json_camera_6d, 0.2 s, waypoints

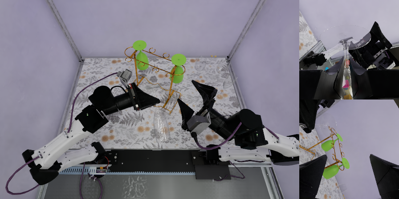R 129 -22 567, -78 -60 15, 40 -68 -62, 90. L 24 1 615, 93 -33 13, 7 -20 -98, 10. Camera 940, -1 -50 -86
{"right": {"position": [0.129, -0.022, 0.567], "rotation": [-0.476, 0.424, -0.771, 0.401, -0.675, -0.619], "gripper": 0.090}, "left": {"position": [0.024, 0.001, 0.615], "rotation": [-0.351, -0.922, 0.160, 0.070, -0.196, -0.978], "gripper": 0.010}}

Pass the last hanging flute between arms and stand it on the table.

{"right": {"position": [0.123, 0.006, 0.553], "rotation": [-0.457, 0.598, -0.658, 0.223, -0.640, -0.736], "gripper": 0.091}, "left": {"position": [0.031, -0.006, 0.596], "rotation": [-0.286, -0.873, 0.395, 0.019, -0.418, -0.908], "gripper": 0.000}}
